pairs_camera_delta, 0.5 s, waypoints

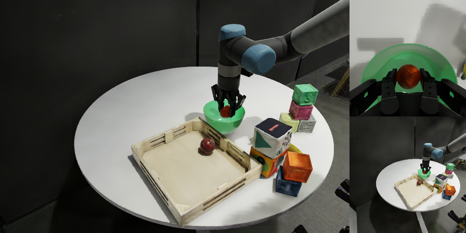R 194 -24 859, 8 80 60, 67 40 -62, 38. Camera 555, -5 -82 -57

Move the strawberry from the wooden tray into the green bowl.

position x=+4 y=+27 z=+19 rotation rx=-0.1 ry=+0.0 rz=+0.0 grip=-38
